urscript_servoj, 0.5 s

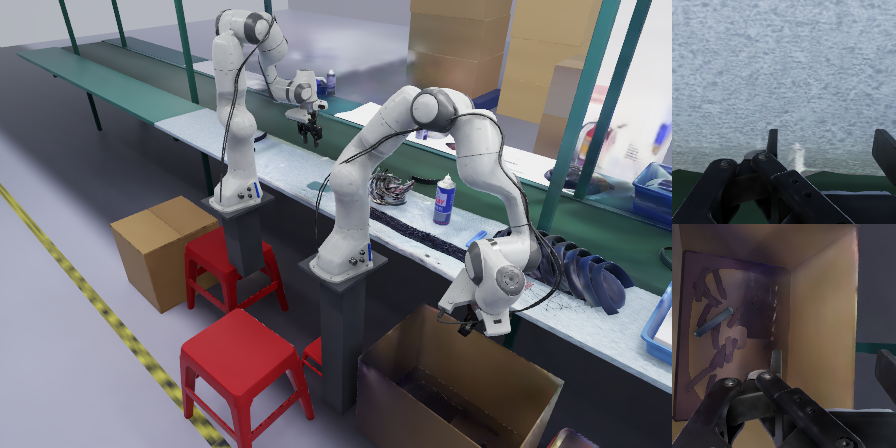R joints -61 36 -30 -125 45 123 -45, 46 -737 714, 34 36 -87, 92 5 38, 70. L joints -18 0 25 -151 -7 152 10, 428 355 836, 2 -4 -100, -3 100 -4, 70. Camera -917 -1127 1675, 60 59 -54, 70 -71 0
servoj([-1.0702, 0.6279, -0.5287, -2.1779, 0.7879, 2.1440, -0.7810]) # right
rq_move(51) # right
servoj([-0.3192, -0.0026, 0.4394, -2.6399, -0.1137, 2.6501, 0.1690]) # left
rq_move(51) # left

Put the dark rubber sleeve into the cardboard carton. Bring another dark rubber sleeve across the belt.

servoj([-0.7594, 0.0151, -0.6461, -2.4490, 0.2760, 2.0785, -0.3663]) # right
servoj([-0.0697, -0.1357, 0.6326, -2.6909, 0.0872, 2.5692, 0.3424]) # left
rq_move(52) # left
